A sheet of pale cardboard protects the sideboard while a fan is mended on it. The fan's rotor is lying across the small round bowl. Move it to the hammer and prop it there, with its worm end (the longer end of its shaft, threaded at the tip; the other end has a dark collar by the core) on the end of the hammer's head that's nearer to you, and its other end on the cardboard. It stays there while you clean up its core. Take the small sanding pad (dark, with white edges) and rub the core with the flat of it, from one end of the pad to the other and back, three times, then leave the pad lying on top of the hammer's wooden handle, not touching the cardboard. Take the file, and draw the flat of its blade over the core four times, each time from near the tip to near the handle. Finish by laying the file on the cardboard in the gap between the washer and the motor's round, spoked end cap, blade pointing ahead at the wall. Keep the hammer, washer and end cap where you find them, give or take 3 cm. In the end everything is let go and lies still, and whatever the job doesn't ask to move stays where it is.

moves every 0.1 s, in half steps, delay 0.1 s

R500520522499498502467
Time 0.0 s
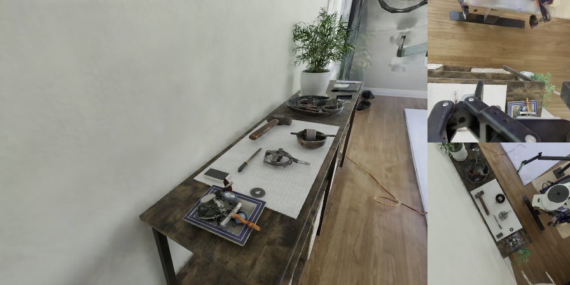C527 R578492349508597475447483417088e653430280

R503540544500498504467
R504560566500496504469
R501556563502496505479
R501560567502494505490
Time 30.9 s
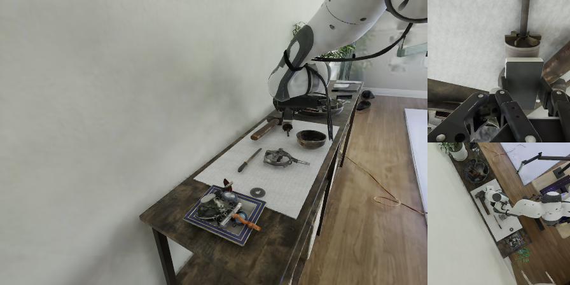C527 R573590475510588547403499523038e579481342

R503504428
R499510411
R495518400
R496516412
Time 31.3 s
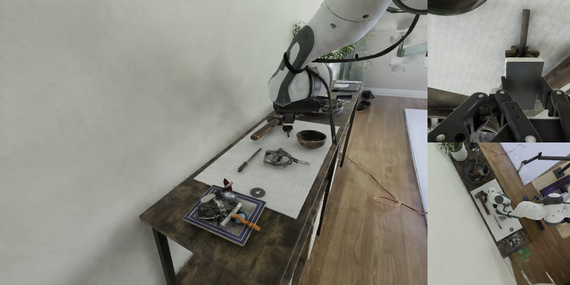C527 R571592466511588547402500522038e577479338

R493516417
R493516421
R497512470
R501510516
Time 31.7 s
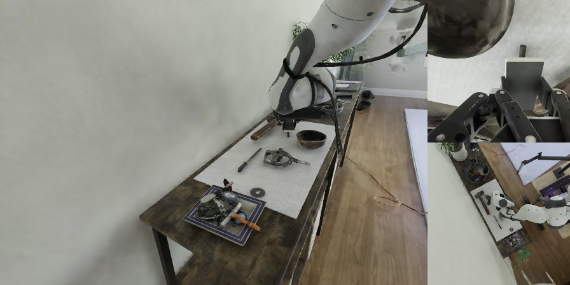C527 R569595459511588547402501521038e575477335

R505504531
R512496559
R515490578
R514492573
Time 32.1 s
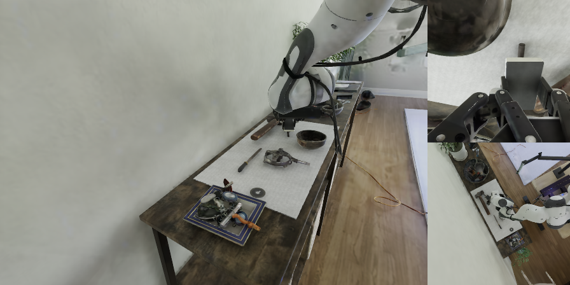C527 R570593463510588547403499522038e576478336

R517490584
R519488589
R515492576
R517492544
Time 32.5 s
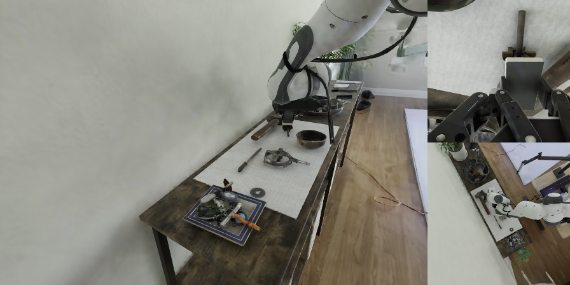C527 R572590474510588547403498523038e579481341

R515494510
R508500466500496496490
R505504434500496496490
R505504429
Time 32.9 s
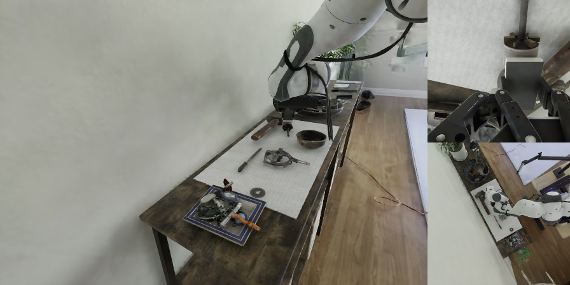C527 R573590474510588547403499523038e579481342

R498510412
R495518400
R498516412
R495516418
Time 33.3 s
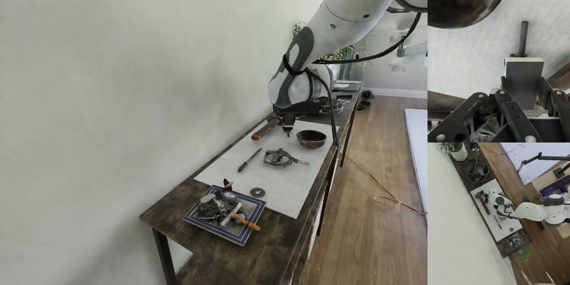C527 R570593463511588547402501521038e576479336

R495516422
R499512471e506482496
R503508517
R507504532
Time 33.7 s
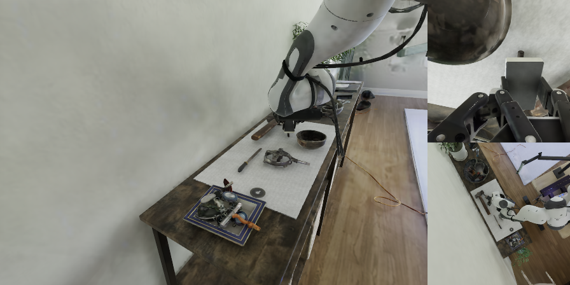C527 R569595459512588547402501522038e575478334

R512494559
R517488579
R516492572
R518490582
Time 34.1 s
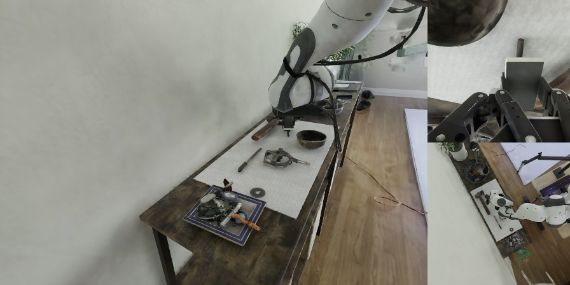C527 R571592466511588547403500523038e577479338

R516488587
R507492572
R510492540
R510494507
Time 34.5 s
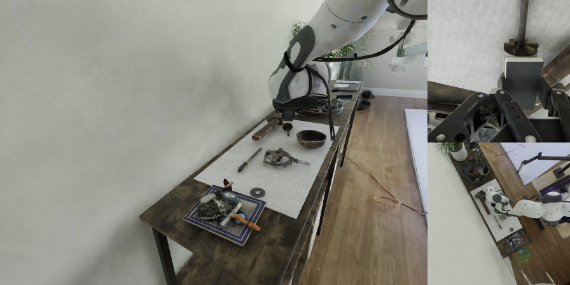C527 R573589476511588547403500523038e580481342

R505502462
R500506431
R500504427
R495510409
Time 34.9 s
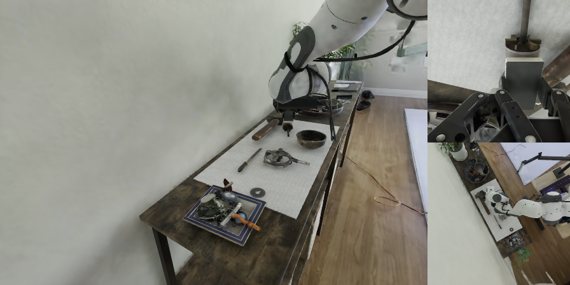C527 R572590472511588547403500523038e579481341

R493518399
R496516412
R493516417
R493518423
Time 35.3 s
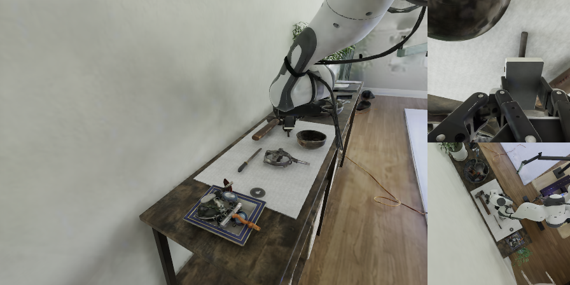C527 R570593462512588547402501521038e576477336

R487484430496506505490
R481452433493510505490
R461444461485522508490
R444448486477532511490
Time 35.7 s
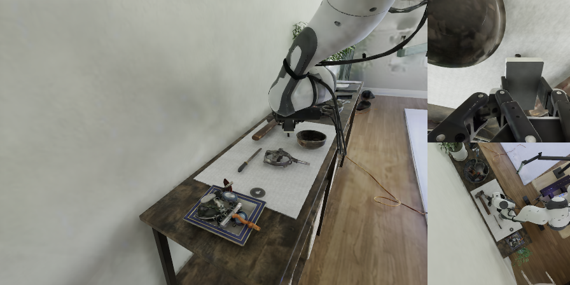C527 R567591455513589544403501526038e574475332

R432458512472538513490
R427470536473540514490
R431480551477540511490
R439496557480538510490
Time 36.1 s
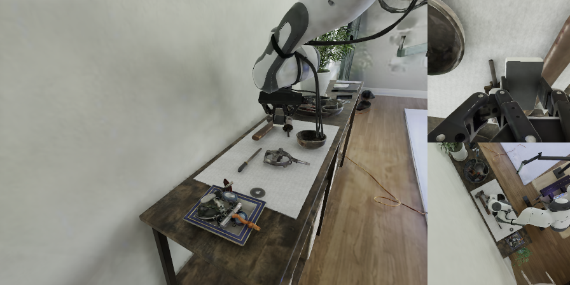C527 R555584454512595527410499544038e573476331

R453506555484530506490
R467526546488524506490
R475540537491518505490
R480544528493514505490
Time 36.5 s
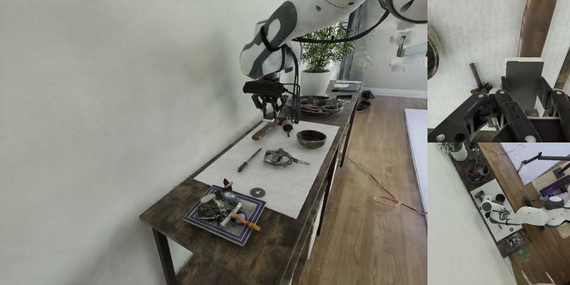C527 R549584459513597518417500556038e575483338

R482542523495510506490
R484534519495508506490
R485528517497508507490
R486524515497508507490
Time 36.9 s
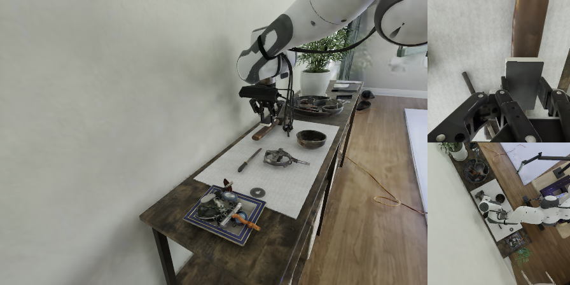C527 R548590461513598516420501560038e576489342

R487522514497508507490
R489520513495506506490
R492516512497504505490
R495510511497504505490
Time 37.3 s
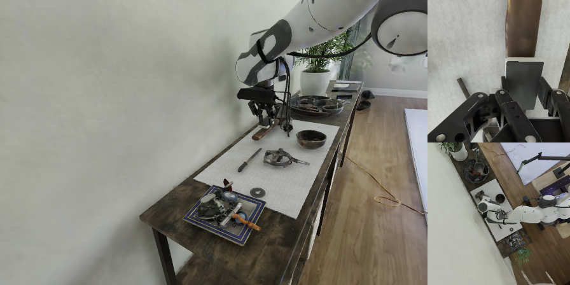C527 R546592462512598514421501562038e577492344

R496508509497504505490
R495506506497502505490
R495504506
R497504505
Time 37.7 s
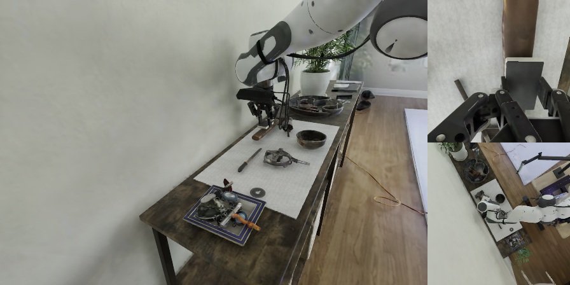C527 R546592462511598513422500562038e578493345

R500504504
hold
hold
hold
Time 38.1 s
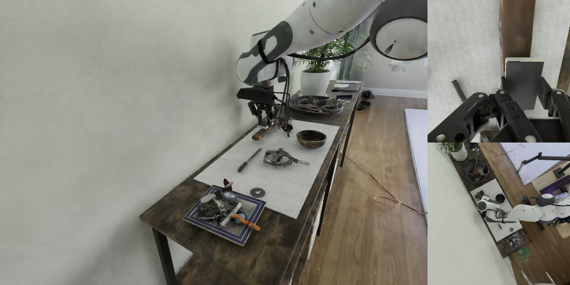C527 R546593463510599513422500563038e578494346

hold
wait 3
R507500495500496500490
R511500492498492499490
R511500492498492499490
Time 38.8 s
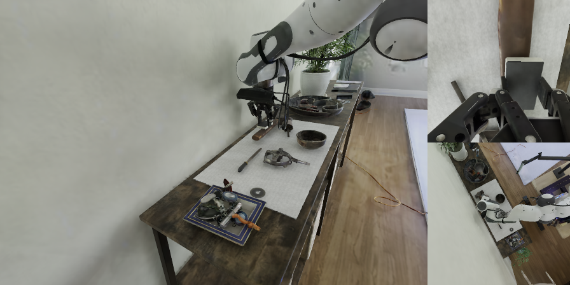C527 R546593463510599513422500562038e578494346

R511500492498492499490
R511500492
R510498494
R508498493
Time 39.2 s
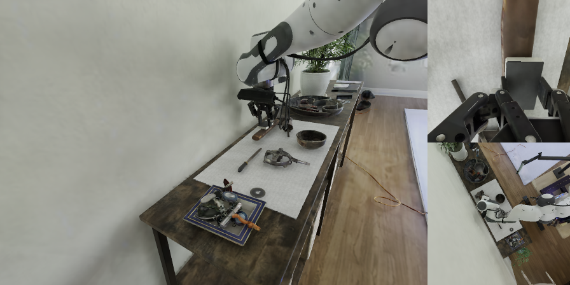C527 R546593463510599513421500561038e578494346

R508498493
R507496495
R505496494
R503494495
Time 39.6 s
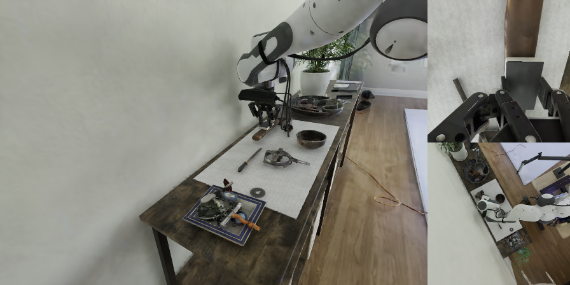C527 R547593462510599512420501560038e578493346

R500496496
R496498498
R496498500
R496500503
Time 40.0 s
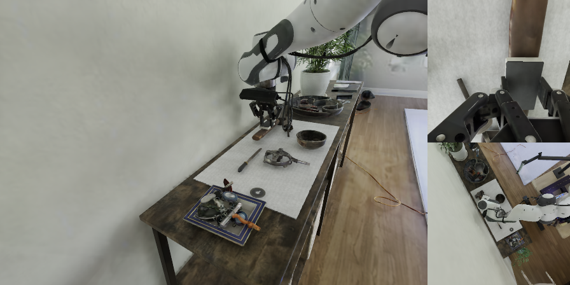C527 R547593462510599512420501560038e578492345

R498500504
R500500504
hold
hold
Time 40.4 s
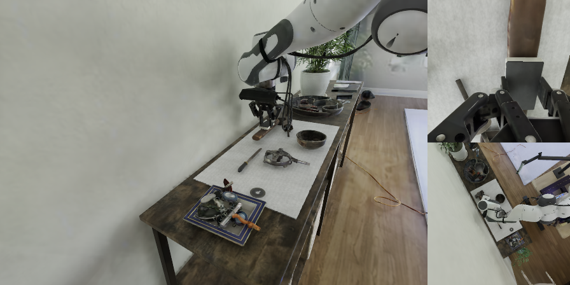C527 R547593462510599512420500559038e578492345

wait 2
R501500503500502500537
R501500503500502500537
R501500503500502500537
R501500503500502500529
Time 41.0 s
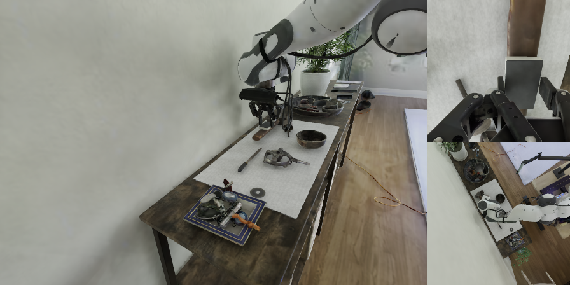C527 R547593462510599512420500559055e578492345

R501500503500502500519
R499500502500502500509
R493458492503500499500
R486418482
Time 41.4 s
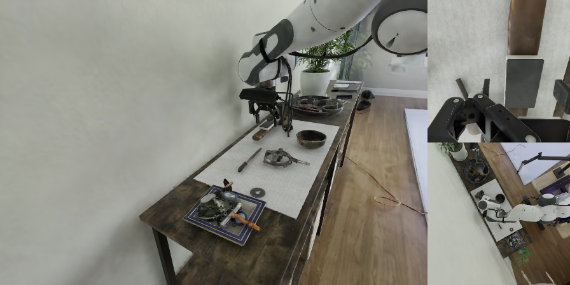C527 R547593462509599512420500560075e578490344

R473420454504502497469
R466438424503502495469
R463468398500502491471
R464492390501502489482
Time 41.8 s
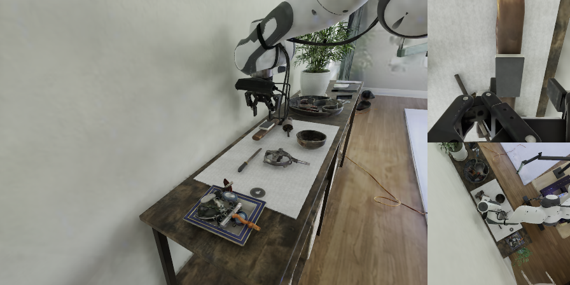C527 R541582457508599514420498559051e575484339

R468504391504502491492
R473506398506502492500
R491502427505502494500
R490496429505502494500
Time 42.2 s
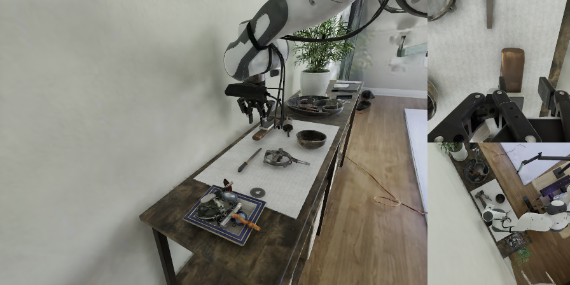C527 R533584442511598516420499559043e570479329

R488492428505502494500
R479492419505502494500
R485492435505502494500
R482492431505502494500
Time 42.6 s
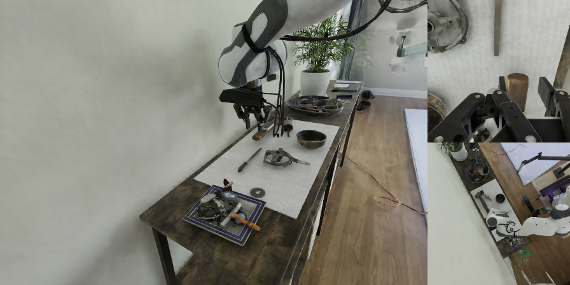C527 R528585432512598517420500560043e567476321

R480492431507502495500
R476494422508502493500
R483492439507502495500
R480492435507502495500e496474449
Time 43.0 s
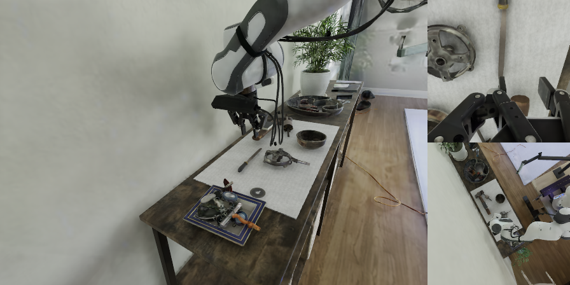C527 R523585422514597518420501560043e565474314

R478490434507502495500
R476490426507502495500
R481490442506502496500
R479492439506502496500
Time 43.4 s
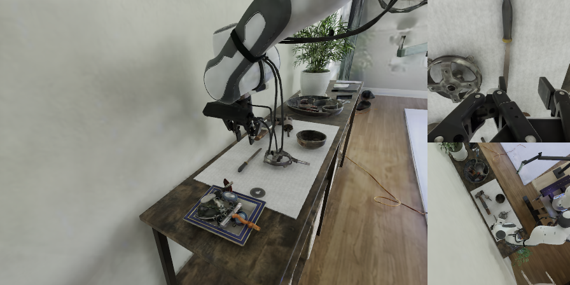C527 R517586412516597520420501560043e563472307

R479494439509502495500
R477494438509502495500
R481494447509500495500
R490506462506500496500
